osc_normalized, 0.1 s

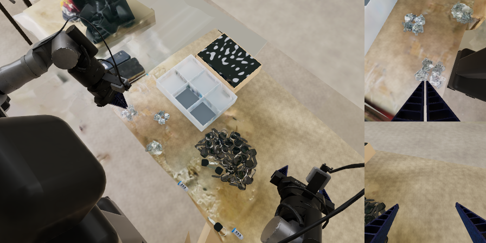R 530 -326 112, 76 21 -61, 27 -96 0, 103. L 305 236 19, 19 -56 -81, -92 -39 5, 6. Camera 173 -202 958, 24 26 -94, 74 -67 0

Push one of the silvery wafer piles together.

[0.000, 0.000, 0.000, 0.000, 0.000, 0.000, -1.00, 0.000, 0.010, 0.069, 0.000, 0.000, 0.000, 0.89]
